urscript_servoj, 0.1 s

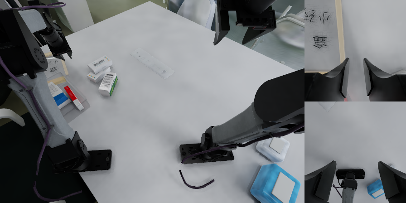R joints -11 85 110 -88 -4 -9, 271 -273 319, 46 -1 -89, -2 -100 0, 87. L joints 17 128 108 -38 -5 -7, 505 395 81, 47 23 -85, 43 -90 -1, 29. Camera -83 -2 552, 52 -6 -85, -7 -100 3
servoj([-0.1877, 1.4911, 1.9250, -1.5381, -0.0782, -0.1525]) # right
rq_move(0) # right
servoj([0.2981, 2.2402, 1.8826, -0.6690, -0.0831, -0.1195]) # left
rq_move(171) # left

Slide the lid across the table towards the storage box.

servoj([0.3103, 2.3583, 2.0445, -0.6669, -0.0586, -0.0773]) # left
rq_move(169) # left
